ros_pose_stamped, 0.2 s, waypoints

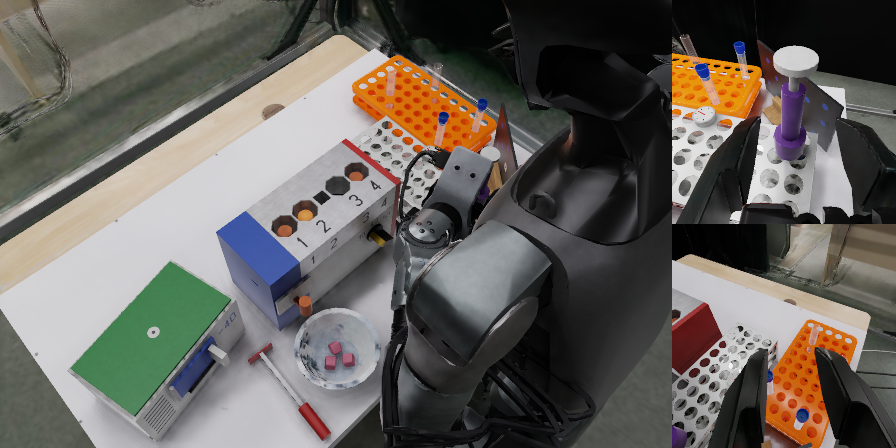R 259 -250 243, 79 49 -38, 52 -86 -2, 30. L 151 -112 149, 18 -93 -31, -98 -20 2, 50. Camera -75 345 773, 41 -36 -84, -66 -75 0
right_pose: {position: {x: 0.2592, y: -0.2504, z: 0.2430}, orientation: {x: -0.802, y: -0.218, z: -0.534, w: 0.157}}
right_gripper: {position: 0.0297}
left_pose: {position: {x: 0.1510, y: -0.1122, z: 0.1488}, orientation: {x: 0.631, y: -0.508, z: 0.449, w: 0.376}}
left_gripper: {position: 0.0498}

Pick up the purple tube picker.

right_pose: {position: {x: 0.2592, y: -0.2503, z: 0.2430}, orientation: {x: -0.802, y: -0.217, z: -0.534, w: 0.158}}
right_gripper: {position: 0.0298}
left_pose: {position: {x: 0.1553, y: -0.1228, z: 0.1422}, orientation: {x: 0.631, y: -0.510, z: 0.450, w: 0.371}}
left_gripper: {position: 0.0505}
